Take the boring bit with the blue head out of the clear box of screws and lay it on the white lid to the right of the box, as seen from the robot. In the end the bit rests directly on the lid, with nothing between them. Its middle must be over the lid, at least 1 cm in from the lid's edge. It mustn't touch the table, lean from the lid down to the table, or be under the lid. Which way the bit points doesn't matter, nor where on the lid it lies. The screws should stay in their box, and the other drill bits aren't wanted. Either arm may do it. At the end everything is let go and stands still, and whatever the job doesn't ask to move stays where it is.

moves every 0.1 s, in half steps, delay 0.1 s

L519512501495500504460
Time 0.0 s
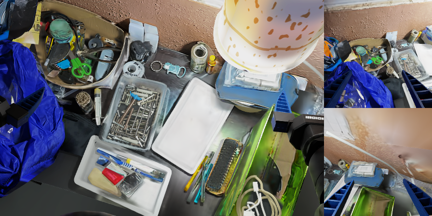C570 R566660314510557582599500488102e558655203 L432664327543558570586499448102e405655223

L537524500490500507460
L565536500484502509460e484500532
L577548501481502512460e480500547
L589556497477506515460
L593560498475504515474
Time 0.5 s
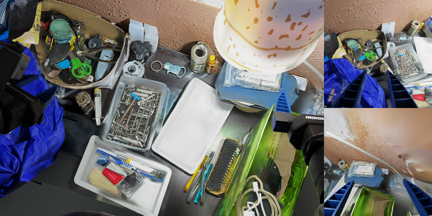C570 R566660314510557582599500488102e558655203 L444674327536570561586499449033e404655230

L594562502477504515490e496498595
L596564501477504513500e454468622
L581572500476506519500
L577574501476506519500
L565568500480504516500e522468606
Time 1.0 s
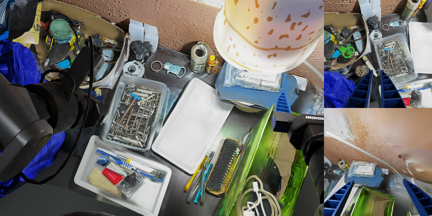C570 R566660314510557582599500488102e558655203 L466691327527586543586499449015e403653255

L551562502484504515500e535478577
L532548501486502510500
L521536500489500505500
L509518502
L506506498e496488516
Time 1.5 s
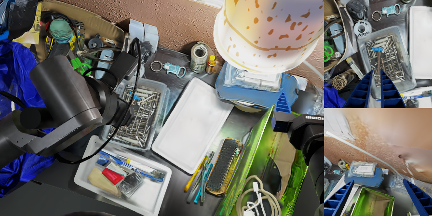C570 R566660314510557582599500488102e558655203 L475704327519593531585500448015e409649270

Le491488513
hold
hold
hold
L504512507
L508524514
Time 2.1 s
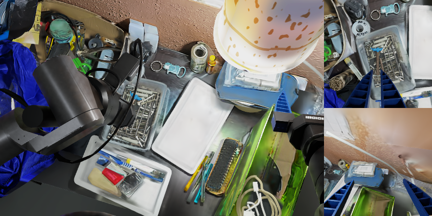C570 R566660314510557582599500488102e558655203 L476705327519593530585499448015e409648272

L514540519
L517550522502500499500e509492518
L511546518e506490519
L504538513
L505528509
